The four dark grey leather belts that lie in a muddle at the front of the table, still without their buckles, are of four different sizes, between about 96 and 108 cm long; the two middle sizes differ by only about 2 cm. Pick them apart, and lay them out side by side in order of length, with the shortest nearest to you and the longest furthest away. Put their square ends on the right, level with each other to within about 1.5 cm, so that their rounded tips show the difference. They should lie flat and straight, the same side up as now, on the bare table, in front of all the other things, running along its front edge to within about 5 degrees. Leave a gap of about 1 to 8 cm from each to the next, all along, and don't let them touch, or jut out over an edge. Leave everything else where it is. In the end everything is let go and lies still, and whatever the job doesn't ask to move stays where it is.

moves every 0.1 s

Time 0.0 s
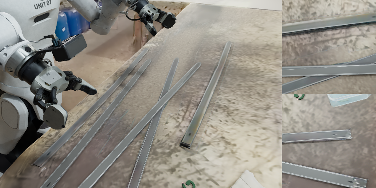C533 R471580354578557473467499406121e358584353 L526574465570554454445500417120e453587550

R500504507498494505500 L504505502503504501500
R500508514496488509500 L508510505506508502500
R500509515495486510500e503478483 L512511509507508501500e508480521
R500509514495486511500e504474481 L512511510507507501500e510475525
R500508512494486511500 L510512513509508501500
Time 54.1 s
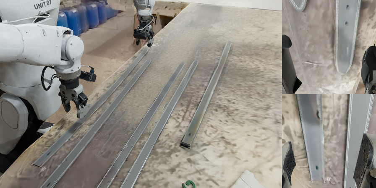C533 R443632418501600500591499459064e414537353 L506633579500600499406501535065e482505539

R492500507e505494505 L493499509
R494499506e505493505 L495499507
R496499504 L496500506e497499508
R496500504 L496500506499499500500e497499508
R496501504 L497499506
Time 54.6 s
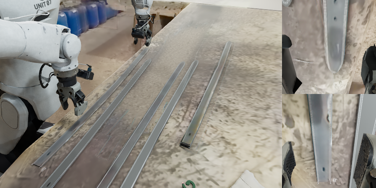C533 R440631421501600500591499459064e415536355 L503633583500600498406500534065e481506542

R495501503 L498499506
R495501503 L498499505
R497500502 L499499503
hold
hold
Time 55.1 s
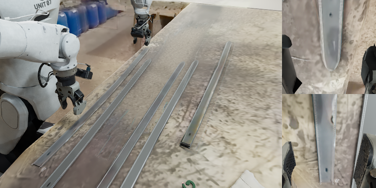C533 R439632422501600500591499459064e416536355 L502633584500600498406501534065e481506543

hold
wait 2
R498514499500500500514 L500512500500500500519
R498526499500500500514 L499523499500500500519
R497521499500501501509 L498518498500500500511
R498518499 L499517498
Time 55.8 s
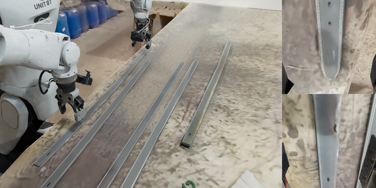C533 R438639422501600500591500459077e417540356 L502639584501600499406501534083e481510545

R500519499 L501520499
R499520499 L499520499
R500513500 L499513500
R500511499 L499511500
R500510499 L500511500
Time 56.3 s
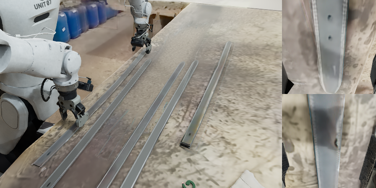C533 R438646422501600500591500459077e418544357 L502646584501600499406501534083e482515547

R500510499 L500510499
R501509500 L500508499
R501508499 L500507500
R500507499 L500507500
R500507499 L499508500
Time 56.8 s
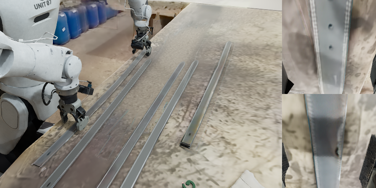C533 R438649422500600500591500459077e418546358 L502650584501600498406501534083e482518548

R500507500 L499507500
R501505499e498507499 L499504500
R501502499e498505499
hold
R502500498
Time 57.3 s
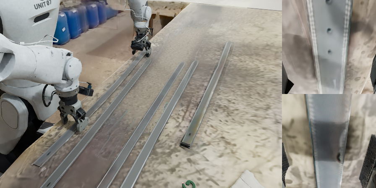C533 R438651422500600500592500460077e418547358 L502651584501600498406501534083e483519548

R502500498
R502500498
hold
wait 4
R500500500500500500494 L500500500500500500494
R500500500500500500494 L500500500500500500494
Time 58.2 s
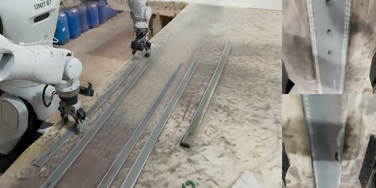C533 R438651422500600500591500459075e418547358 L502651584501600499406501534080e483520548

R500500500500500500489 L500500500500500500489
R500500500500500500489 L500500500500500500489
R500500499500500500489 L500500500500500500489
R500501499499500500489 L501500500500500500489
R500501499499500500489 L502500499500501500489
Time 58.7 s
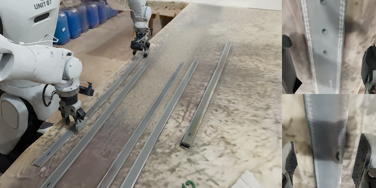C533 R438650422500600501591500459058e418547358 L501651584499600499406499533063e483519548

R500501499499500499489 L504499498500501499489
R500500499500499499489 L505499498500501498489
R500501499500499500489 L504498498499501498489
R500501499500500500489 L502498498499500499489
R501501498499500500489 L501499498500500500489
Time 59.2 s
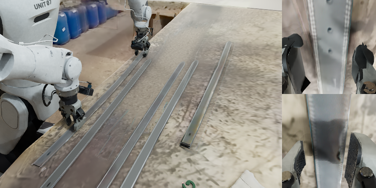C533 R438650422500600501591500460043e418547358 L502651584501600499406501534046e483519548

R501501498499500500489 L500500500500500500489
R501501498499500500489 L500499500500500500489
R500501499499500500489 L500499500500500500489
R500501499500500500489 L500500500500500500489
R500501499500500500494 L500500500500500500489
